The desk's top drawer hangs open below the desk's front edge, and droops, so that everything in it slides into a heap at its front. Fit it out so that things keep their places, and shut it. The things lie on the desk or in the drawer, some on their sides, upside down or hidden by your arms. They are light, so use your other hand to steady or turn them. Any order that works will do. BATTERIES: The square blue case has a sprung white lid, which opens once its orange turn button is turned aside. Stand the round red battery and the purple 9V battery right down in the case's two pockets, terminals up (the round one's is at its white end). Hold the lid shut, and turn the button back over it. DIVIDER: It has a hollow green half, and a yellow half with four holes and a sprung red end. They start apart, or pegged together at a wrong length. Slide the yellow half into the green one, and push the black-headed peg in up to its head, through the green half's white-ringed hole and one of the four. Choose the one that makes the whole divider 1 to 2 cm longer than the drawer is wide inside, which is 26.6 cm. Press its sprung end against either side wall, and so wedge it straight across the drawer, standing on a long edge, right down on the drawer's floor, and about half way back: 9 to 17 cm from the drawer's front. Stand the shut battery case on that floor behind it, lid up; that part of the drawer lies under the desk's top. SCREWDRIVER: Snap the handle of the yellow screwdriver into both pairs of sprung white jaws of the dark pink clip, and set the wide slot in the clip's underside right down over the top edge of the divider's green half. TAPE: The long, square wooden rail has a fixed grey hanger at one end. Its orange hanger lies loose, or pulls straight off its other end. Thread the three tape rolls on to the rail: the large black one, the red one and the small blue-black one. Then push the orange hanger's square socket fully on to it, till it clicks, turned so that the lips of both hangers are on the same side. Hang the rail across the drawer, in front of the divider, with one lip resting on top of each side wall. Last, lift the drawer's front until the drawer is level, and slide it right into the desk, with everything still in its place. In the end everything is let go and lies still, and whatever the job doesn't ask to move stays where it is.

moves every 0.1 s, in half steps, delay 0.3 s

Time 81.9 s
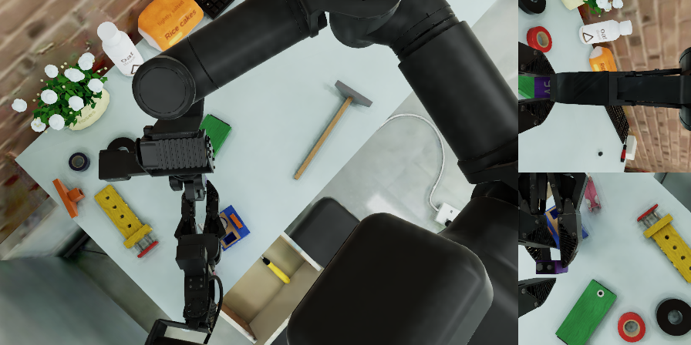C580 R466702281499600495493505600037e527613320 L466709280494531595600500507026e462667137

R502502501500500500472
R502502501498500499483
R502502501498500499483
R502502501500500500483
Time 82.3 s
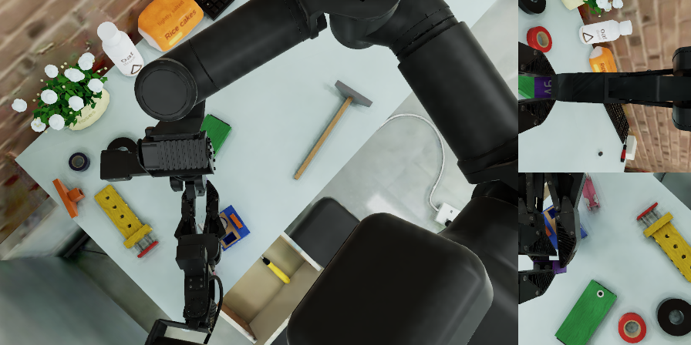C580 R466703281499600495494504600017e527614321 L466709280494531595600500507026e462667137

hold
hold
hold
hold
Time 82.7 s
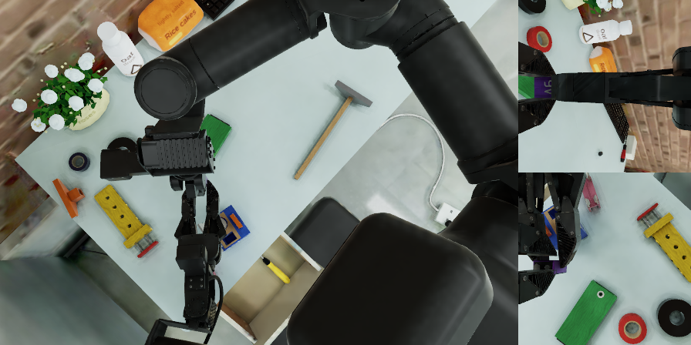C580 R466703281499600495494505600017e527614321 L466709280494531595600500507026e462667137

L500500500500500500516
L500500500500500500516
L500500500500500500514
L500500500498500499506
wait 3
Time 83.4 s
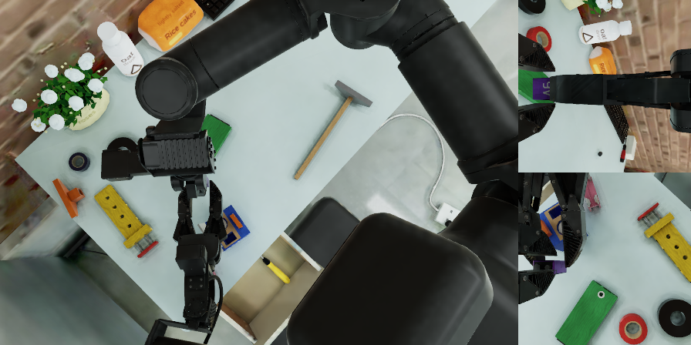C580 R466703281499600495494505600017e527614321 L466709280494531595600500507040e462667137

hold
L503492473
L506482444
L492492432491494499500
L478504435483486496500
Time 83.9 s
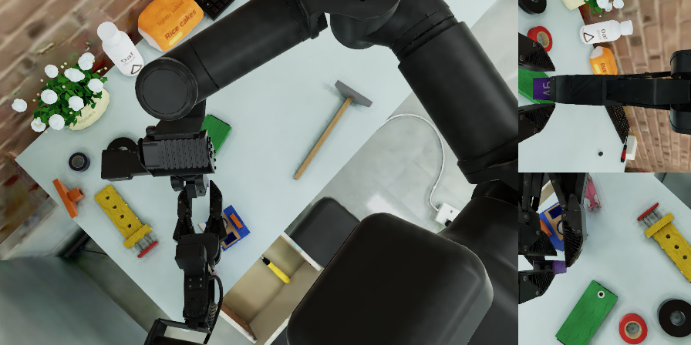C580 R466703281499600495494505600017e527614321 L466708280494532595600500507041e461666136

L465514455476482496500
L458524470473480494500
L449518479474478495500
L446516481473478497500
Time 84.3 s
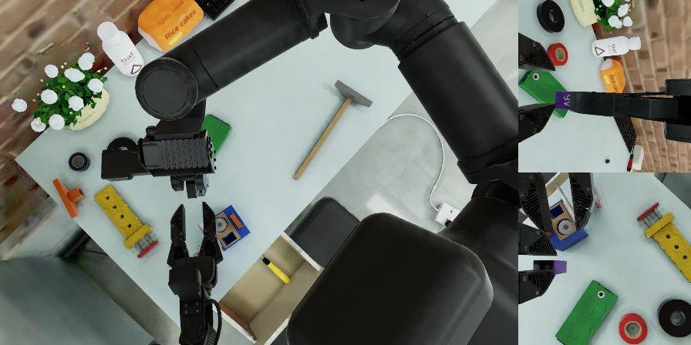C580 R466703281499600495494505600017e527614321 L462707268487539591599499514041e458656129

L444514480473480494500
L441510478473480494500
R503512509500494500490 L432508472473480494500e486514524
R508522517500488500490e503528502 L430506471474482492500e485512526
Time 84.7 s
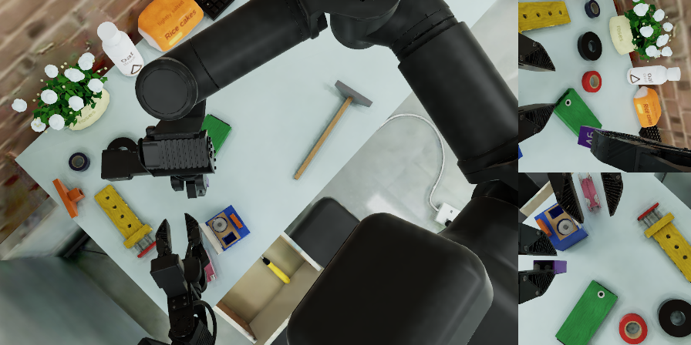C580 R466703281499600495494505600017e527614321 L452714261476559577595499530041e455655131

R506518509500492500490e503526502 L449500483486488496500
R513514470500486500490 L452496483487490494500
R521514442500476500490 L453504466481490490500
R524514434500474500490 L440496470483490493500
